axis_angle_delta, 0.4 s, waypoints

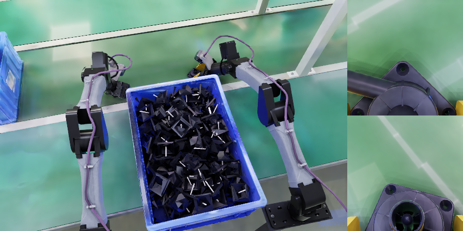R 631 -123 8, 42 71 -56, 86 -52 0, 61. L 605 225 8, 43 -23 -88, -47 -88 0, 69. Camera -132 127 909, 53 -10 -84, -19 -98 0

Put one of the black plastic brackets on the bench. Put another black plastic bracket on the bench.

right position: -0.2 0.1 -0.1; rotation: -0.34 0.88 0.34 1.0; gripper: 2.1
left rotation: -0.14 0.69 0.71 0.6; gripper: 2.8
